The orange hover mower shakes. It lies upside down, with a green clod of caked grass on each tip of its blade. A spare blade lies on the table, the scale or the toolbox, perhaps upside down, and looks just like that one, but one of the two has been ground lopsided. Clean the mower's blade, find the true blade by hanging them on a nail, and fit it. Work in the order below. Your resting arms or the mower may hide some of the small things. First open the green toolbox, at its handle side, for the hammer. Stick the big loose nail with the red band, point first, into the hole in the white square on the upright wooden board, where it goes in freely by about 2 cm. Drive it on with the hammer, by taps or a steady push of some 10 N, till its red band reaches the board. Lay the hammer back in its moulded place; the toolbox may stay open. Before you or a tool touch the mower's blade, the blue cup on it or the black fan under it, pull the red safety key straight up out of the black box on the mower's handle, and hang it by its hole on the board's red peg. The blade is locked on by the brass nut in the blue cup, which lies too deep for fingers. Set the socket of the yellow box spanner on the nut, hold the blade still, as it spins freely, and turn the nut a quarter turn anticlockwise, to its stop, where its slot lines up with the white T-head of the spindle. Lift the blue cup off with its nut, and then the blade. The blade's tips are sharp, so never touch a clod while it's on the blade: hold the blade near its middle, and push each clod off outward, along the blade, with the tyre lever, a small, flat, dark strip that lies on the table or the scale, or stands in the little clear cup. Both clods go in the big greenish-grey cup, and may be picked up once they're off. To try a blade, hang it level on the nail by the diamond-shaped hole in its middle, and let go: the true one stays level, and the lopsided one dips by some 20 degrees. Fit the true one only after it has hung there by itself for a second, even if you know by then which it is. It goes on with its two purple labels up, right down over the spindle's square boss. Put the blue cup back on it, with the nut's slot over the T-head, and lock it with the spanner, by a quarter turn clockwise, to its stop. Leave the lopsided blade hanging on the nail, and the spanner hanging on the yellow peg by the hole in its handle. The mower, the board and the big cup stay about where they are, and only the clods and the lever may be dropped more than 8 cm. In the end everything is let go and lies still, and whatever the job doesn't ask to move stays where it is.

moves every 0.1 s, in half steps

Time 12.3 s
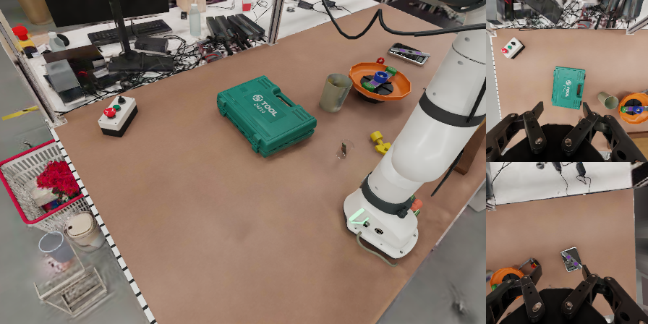C549 R722573646501600505584496554088e796523550 L524570477499600503576499565088e596521382

R500518477497498497500 L517524504497500503500
R502536454493498494500 L531546508493502509500
R501546440491498493492 L543562512490502514500
R502542444493498494492 L540556511492502514500
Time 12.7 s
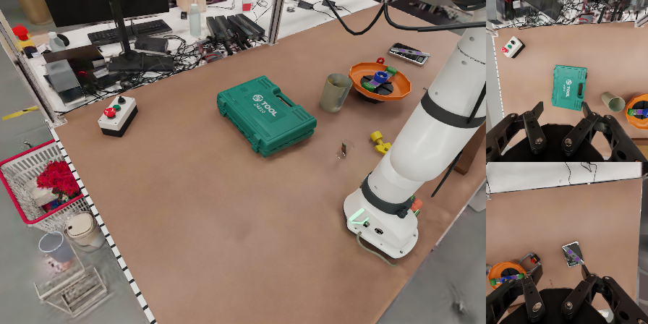C549 R722580637505600500583495556082e797522547 L531580479493600497577507564088e599520381

R503542445493498494494 L535554508492502512500
R502528465 L521536505495500508500
R499526464495498498495 L524536506495500508500
R503534456492498496495 L528542507493500511500
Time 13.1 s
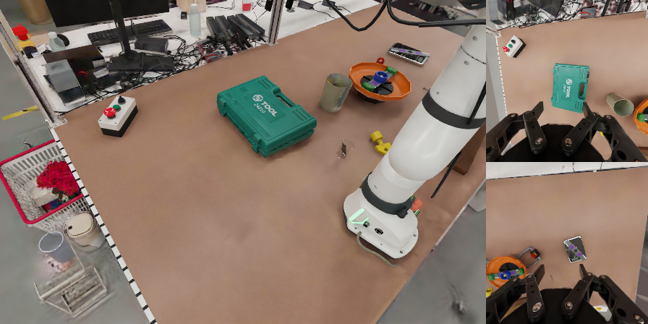C549 R722587628509600496582495557076e799521544 L536589480487599492577515563088e602520381

R503548439491496493500 L542560510492502512500
R501530461496498495500 L529540508495502508500
R501524463496500495495 L518534504495500508500
R503532456493498494495 L524540506493500511500
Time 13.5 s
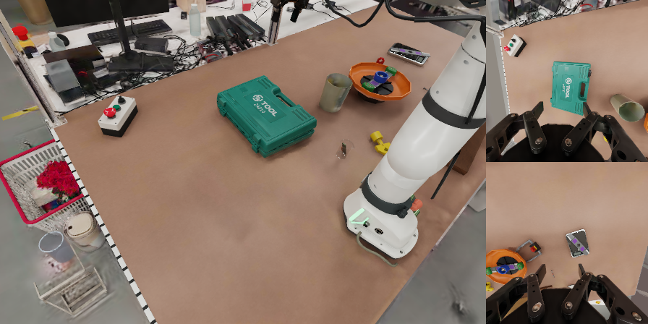C549 R723594619514599491580494559071e799520542 L542598481481597487576523561088e603520381

R501548440491496493500 L544562514492502512500
R499530462 L528540511495502508500
R503524467495500498495 L517534506495500508500
R505532456494500496495 L526542507493500511500
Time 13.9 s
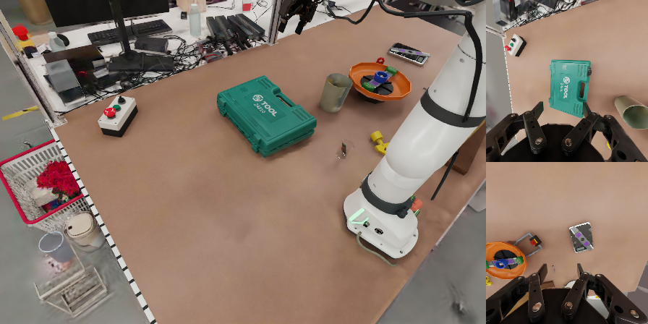C549 R723602610517598486579494561066e800520540 L549607483474595482575531559088e604520384

R503548439491498493500 L544562514492502512500
R499530462 L528540511495502508500
R500524466497498497495 L517532506495502508500
R503530456494498496495 L526540507493502511500
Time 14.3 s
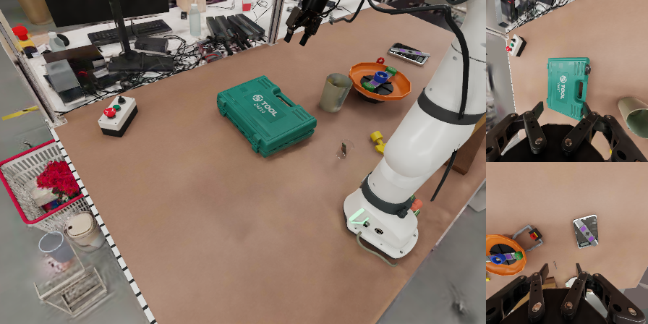C549 R723609600521596482578494562061e800519538 L555617485467592478573539556088e603522388

R502548437491496493500 L544562514492502512500
R499530464494498496500 L527540509495500508500
R501526468494500496495 L515534505495500508500
R500534455493500494495 L519542506493500509500
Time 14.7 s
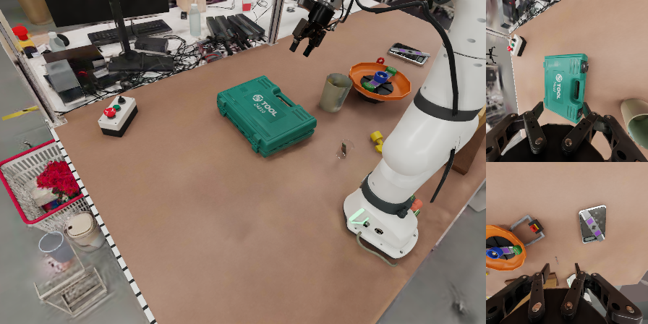C549 R724616591526594478577494564056e799519538 L561626486461589474571547553088e602524393

R501548440493498492500 L536566510490502512500
R497530463 L520544508493502509500
R501526468495498498495 L505536502493500509500
R503532456492498496495 L503546497492500512500
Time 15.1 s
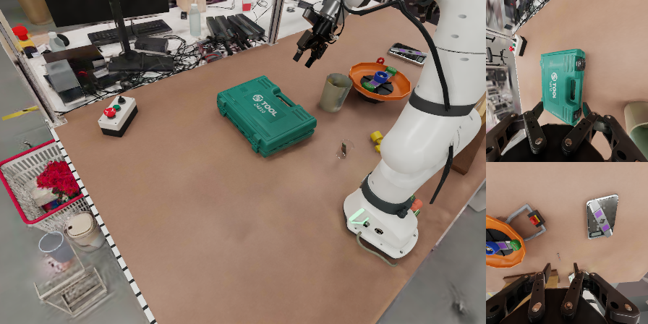C549 R724623582530592474575494566051e798520537 L565637487455584469568555549088e600528401

R503548439491496493500 L513574500490502514500
R497532463496498495500 L510552503495502508500
R501528468494500496500 L493532498495500508500
R506534459492500495500 L484538491493500509500
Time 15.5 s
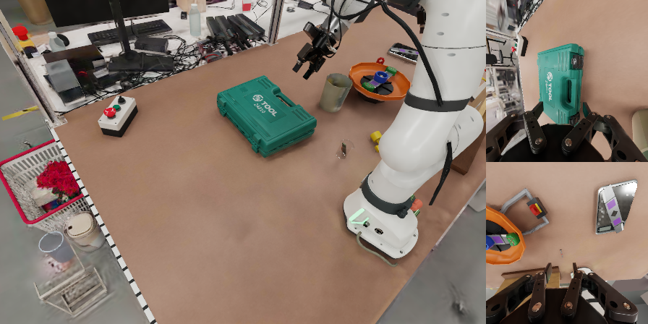C549 R725630572534589470574494567049e796520538 L566648486449579465564562546088e598533408

R509550443491498493500 L489568489490502512500
R500534466 L495550498495502508500
R507530472495498498492 L489522500496500506500
R516536464492498495492 L488512496496500506500
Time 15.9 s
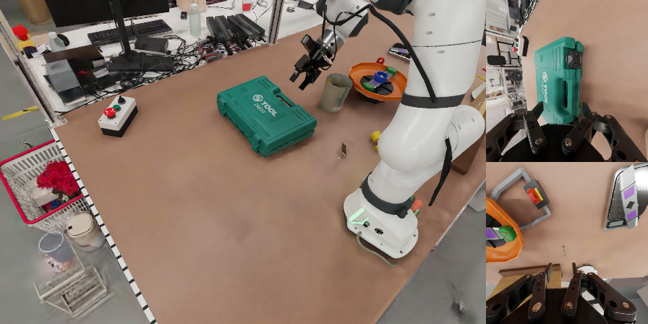C549 R726638564538586466572495569044e794521539 L564657485445574462561567542088e597538414

R522556449490496491495 L488530490494502507500
R508538469494498496500 L495528498
R513532478495500498500 L496506501
R524538474492500496500 L497492503
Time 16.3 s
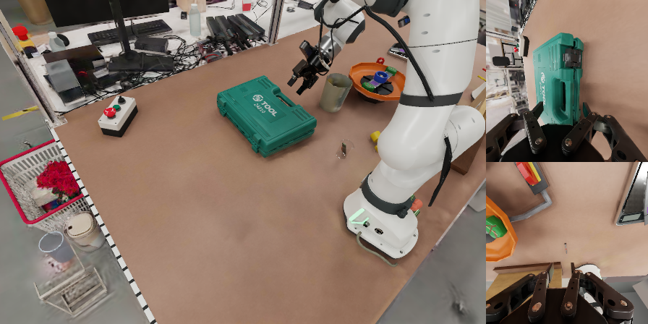C549 R730647557542582462571496570041e791522541 L563661484443572461559570540088e596540416

R535556461491498493500
R516540475494498496500
R519532482495498498500
R531538480492498496500
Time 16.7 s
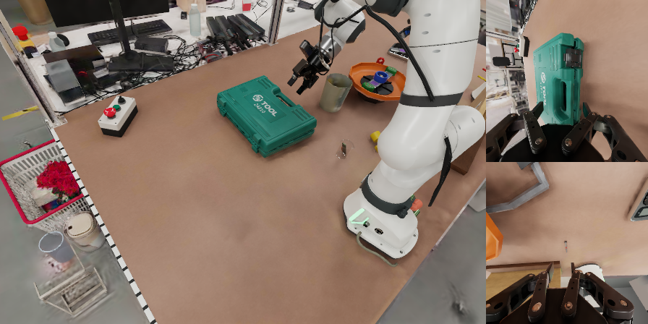C549 R736655551546578459570497572041e788524543 L563661484443572461559570540088e596540416

R545558472489498493500
R524540485494498496500
R520530490495500498500
R525528486495498498500
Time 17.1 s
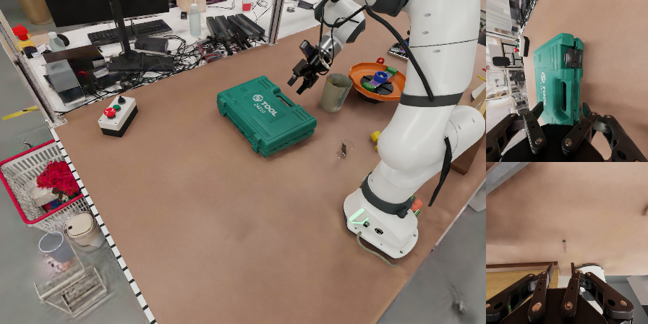C549 R742664547550574455569498573041e785525546 L563661484443572461559570540088e596540416

R535540480492498496500
R523536487495500498500
R514520493497500497500
R511516494
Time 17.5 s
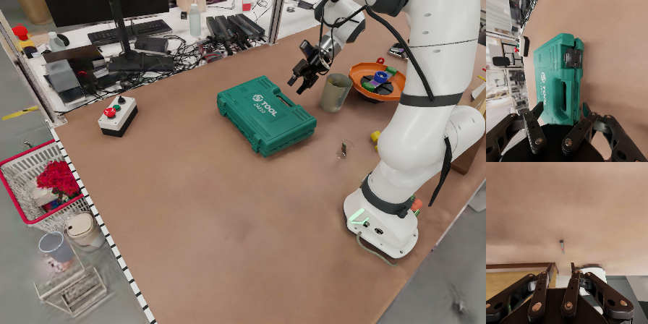C549 R747670545552571453568499573041e782527549 L563661484443572461559570540088e596540416

R512516493497498499500
R511516496
R509512497
R508512499497500499500
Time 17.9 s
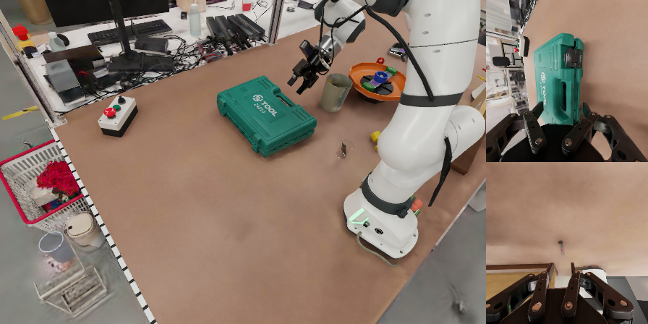C549 R749672543552571452568499573041e781528550 L563661484443572461559570540088e596540416

R509512497
R507512497
R504508499
R504502499
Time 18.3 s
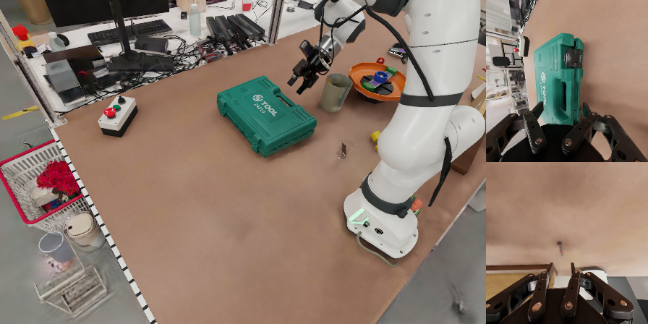C549 R750674543553570451568500573041e780529551 L563661484443572461559570540088e596540416

hold
hold
hold
R500506500500498500485 L497506499
R499512498500498500485 L492510496
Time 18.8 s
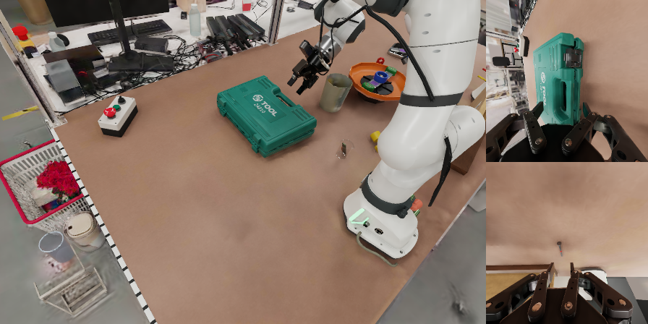C549 R750675542553570452567500574033e780529551 L563661483443572461560570540088e596540416

R499516498499498498488 L490512495
R497516499 L490512495
R496516500 L492512496
R497516499 L492512495
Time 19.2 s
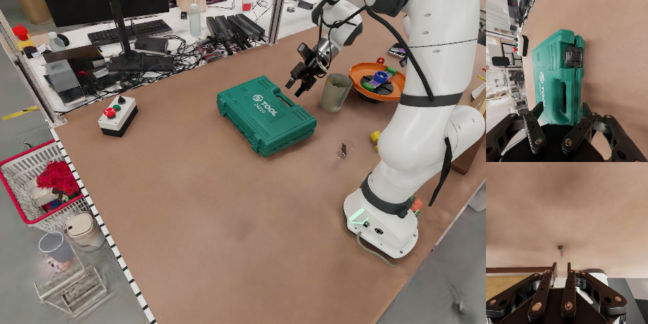C549 R750678542554569452567500574026e778531553 L561663482443572460560569540088e596540416

R499516498 L490512495
R498514501 L490512495
R498510501 L493510498
R498510501500498500494 L493510498
